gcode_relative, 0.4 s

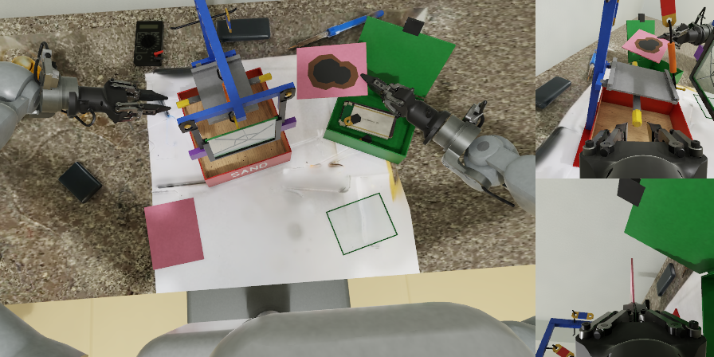R 548 -234 188, 71 70 -12, 3 -20 -98, 3. L 525 194 175, 9 -87 -48, -93 -25 27, 29. Camera 129 1 1044, 24 -2 -97, -7 -100 0

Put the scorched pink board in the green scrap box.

T1 G91 G1 X-28.4 Y-33.3 Z-24.0 A-6.3 B2.0 C-8.6 S0.0
T2 G91 G1 X0.0 Y0.0 Z0.0 A0.0 B0.0 C0.0 S29.7
